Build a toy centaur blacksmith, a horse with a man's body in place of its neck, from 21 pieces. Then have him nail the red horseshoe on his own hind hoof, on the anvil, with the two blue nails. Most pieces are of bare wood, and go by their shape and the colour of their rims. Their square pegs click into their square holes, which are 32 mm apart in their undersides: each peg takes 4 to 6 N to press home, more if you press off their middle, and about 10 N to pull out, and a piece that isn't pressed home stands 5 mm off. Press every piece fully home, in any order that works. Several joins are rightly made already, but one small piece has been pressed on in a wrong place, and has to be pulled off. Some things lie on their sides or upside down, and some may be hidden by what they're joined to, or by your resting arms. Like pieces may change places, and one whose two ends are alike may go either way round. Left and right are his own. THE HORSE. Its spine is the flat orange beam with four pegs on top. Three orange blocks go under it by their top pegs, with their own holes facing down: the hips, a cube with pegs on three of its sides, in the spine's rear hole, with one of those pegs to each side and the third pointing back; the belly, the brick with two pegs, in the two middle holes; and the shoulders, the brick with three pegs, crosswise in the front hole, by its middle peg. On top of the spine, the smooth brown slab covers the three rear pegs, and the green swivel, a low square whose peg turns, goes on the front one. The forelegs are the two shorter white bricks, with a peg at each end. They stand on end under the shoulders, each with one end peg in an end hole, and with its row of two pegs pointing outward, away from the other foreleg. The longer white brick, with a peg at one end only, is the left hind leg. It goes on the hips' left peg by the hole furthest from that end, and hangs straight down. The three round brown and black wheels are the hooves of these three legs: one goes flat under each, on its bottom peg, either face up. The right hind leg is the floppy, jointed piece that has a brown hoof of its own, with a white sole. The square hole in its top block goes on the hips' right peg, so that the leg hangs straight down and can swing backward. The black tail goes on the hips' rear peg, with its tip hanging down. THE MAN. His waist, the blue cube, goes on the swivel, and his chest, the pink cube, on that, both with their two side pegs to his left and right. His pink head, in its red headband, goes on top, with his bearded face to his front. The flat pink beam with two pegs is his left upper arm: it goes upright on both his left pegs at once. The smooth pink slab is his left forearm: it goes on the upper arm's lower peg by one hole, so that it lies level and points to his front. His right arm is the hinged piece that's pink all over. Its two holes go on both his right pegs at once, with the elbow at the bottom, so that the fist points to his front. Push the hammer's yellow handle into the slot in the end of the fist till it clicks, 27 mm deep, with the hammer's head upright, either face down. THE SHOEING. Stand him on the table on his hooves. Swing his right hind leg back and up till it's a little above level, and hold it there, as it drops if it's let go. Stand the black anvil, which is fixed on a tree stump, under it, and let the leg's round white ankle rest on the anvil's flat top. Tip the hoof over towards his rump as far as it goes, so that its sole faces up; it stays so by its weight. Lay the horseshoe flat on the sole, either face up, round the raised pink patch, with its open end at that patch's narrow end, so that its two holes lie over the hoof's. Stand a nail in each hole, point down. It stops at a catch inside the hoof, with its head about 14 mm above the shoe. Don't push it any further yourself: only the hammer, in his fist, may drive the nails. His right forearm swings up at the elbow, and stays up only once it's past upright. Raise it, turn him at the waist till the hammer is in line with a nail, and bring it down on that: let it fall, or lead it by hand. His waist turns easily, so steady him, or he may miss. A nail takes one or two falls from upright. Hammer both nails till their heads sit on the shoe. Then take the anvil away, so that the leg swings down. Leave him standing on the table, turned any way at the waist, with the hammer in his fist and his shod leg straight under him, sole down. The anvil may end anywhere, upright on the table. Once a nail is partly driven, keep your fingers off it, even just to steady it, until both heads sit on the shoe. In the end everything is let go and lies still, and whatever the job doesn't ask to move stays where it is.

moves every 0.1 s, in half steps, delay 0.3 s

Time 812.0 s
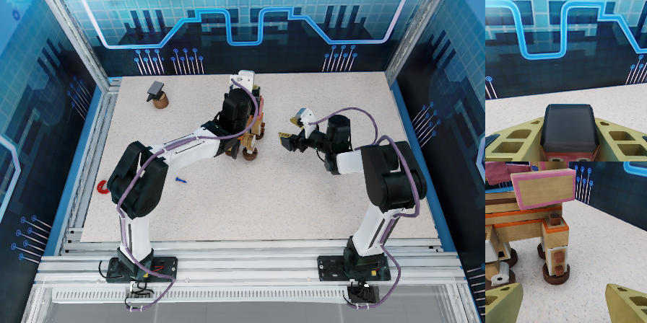C561 R529705400424524561562498578064 L502674416516518597599499484032

R462528441493472493500 L502500499498508501490
R465524449494474494500 L502500499498512501490
R470522453494478494500 L503500498499514503490
R479518464495482496500 L507500496498514501490
